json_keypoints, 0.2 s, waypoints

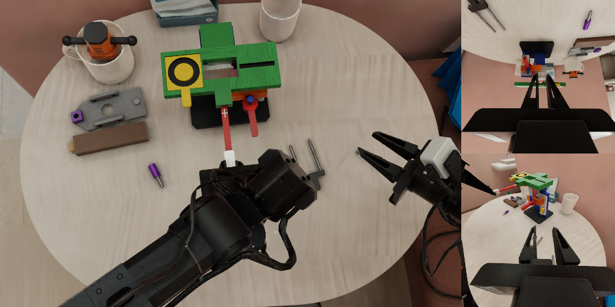R 356 -209 171, 66 72 -22, 74 -68 -3, 27. L 337 16 184, 62 3 -78, -5 100 -1, 15. Camera 159 26 910, 26 -1 -97, -6 -100 0
{"right": {"points": [277.6, -295.3, 198.2, 339.0, -192.8, 171.9, 373.4, -224.6, 170.5]}, "left": {"points": [262.0, 12.9, 277.6, 336.0, 33.6, 183.8, 337.8, -1.6, 184.1]}}

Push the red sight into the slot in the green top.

{"right": {"points": [277.4, -295.3, 197.7, 338.6, -192.7, 171.7, 373.6, -224.8, 170.4]}, "left": {"points": [266.6, 13.0, 277.2, 340.7, 26.0, 183.2, 341.7, 6.0, 183.4]}}
